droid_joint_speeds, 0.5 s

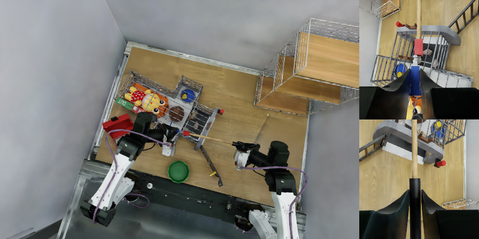R joints 12 71 66 -46 -43 -77, 292 -151 223, 31 76 -57, 87 1 49, 18. L joints -12 69 63 -38 51 73, 287 134 238, 28 -86 -43, -85 -2 -52, 14. Camera 172 93 1117, 19 4 -98, 23 -97 0

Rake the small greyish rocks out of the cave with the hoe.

[0.04, 0.01, 0.01, 0.03, -0.22, -0.02, 1.00, -0.08, 0.01, 0.03, 0.03, 0.15, 0.00, 1.00]
